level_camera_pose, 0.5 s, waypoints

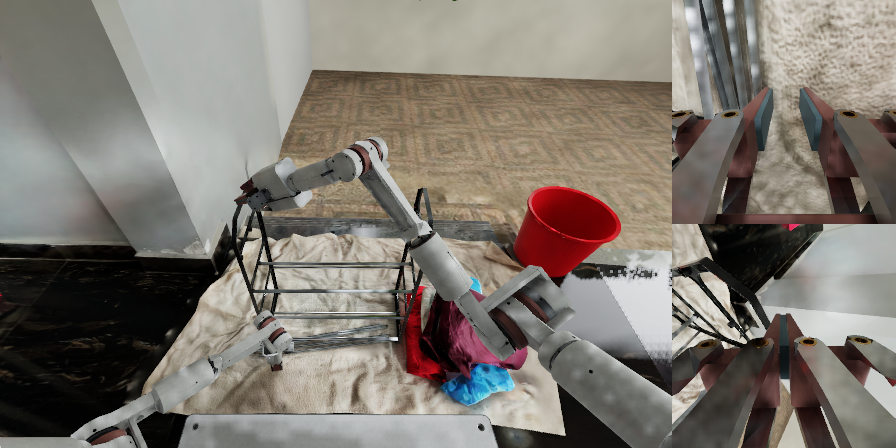R -206 455 530, -70 57 43, -48 -82 30, 0. L -181 1016 406, -2 100 9, 14 10 -99, 24. Base. Camera 1051, 0 71 71, 100 0 0
R449614383430557543452418530000 L455754352498600509514510401024 B500500500

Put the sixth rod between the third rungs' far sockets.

R449614383430557543452418531000 L456753353498599510514510401026
